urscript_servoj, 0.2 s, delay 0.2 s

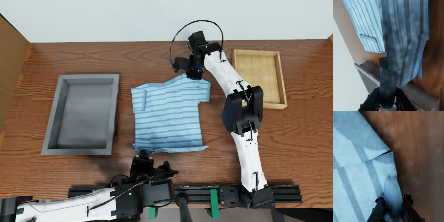R joints 20 148 133 -57 -6 -64, 534 -52 44, 24 20 -95, 96 -15 22, 11. L joints -81 53 32 -63 -49 25, 147 138 135, 75 6 -65, -65 24 -72, 11. Camera 64 35 799, 35 3 -94, 1 -100 -3
servoj([0.3453, 2.5842, 2.3192, -1.0000, -0.1098, -1.1141]) # right
rq_move(223) # right
servoj([-1.4174, 0.9327, 0.5633, -1.0940, -0.8517, 0.4426]) # left
rq_move(222) # left

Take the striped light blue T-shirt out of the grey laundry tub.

servoj([0.3134, 2.5973, 2.3272, -0.9424, -0.0956, -1.1077]) # right
rq_move(255) # right
servoj([-1.4480, 0.9184, 0.4292, -0.9673, -0.8339, 0.3741]) # left
rq_move(255) # left
